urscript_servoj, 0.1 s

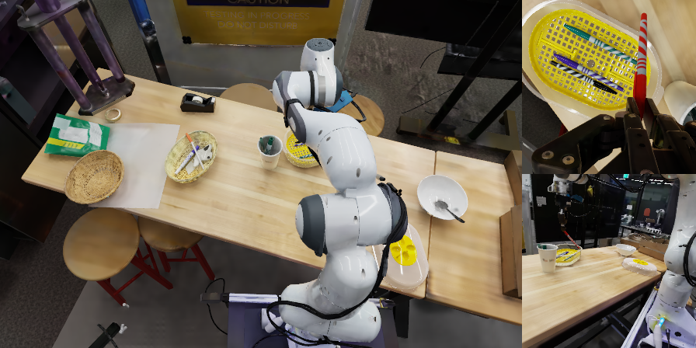R joints -12 10 15 -99 -3 109 -35, 611 18 208, -1 0 -100, -62 78 1, 12. Camera -113 175 1202, 47 0 -88, 0 -100 0
servoj([-0.2129, 0.1752, 0.2648, -1.7324, -0.0545, 1.9011, -0.6157])
rq_move(219)

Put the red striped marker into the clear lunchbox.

servoj([-0.1936, 0.2741, 0.2336, -1.6010, -0.0968, 1.7816, -0.3612])
rq_move(255)
